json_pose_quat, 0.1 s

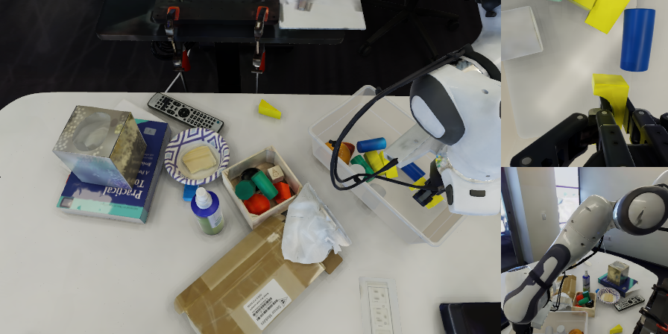R 550 447 52, -13 16 -98, -59 78 20, 15. Camera 810 64 687, -45 0 -89, 1 100 0
{"arm": {"position": [0.550, 0.447, 0.052], "rotation": [0.035, 0.318, -0.943, -0.095], "gripper": 0.015}}

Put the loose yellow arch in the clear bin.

{"arm": {"position": [0.560, 0.449, 0.031], "rotation": [0.028, 0.318, -0.944, -0.084], "gripper": 0.000}}
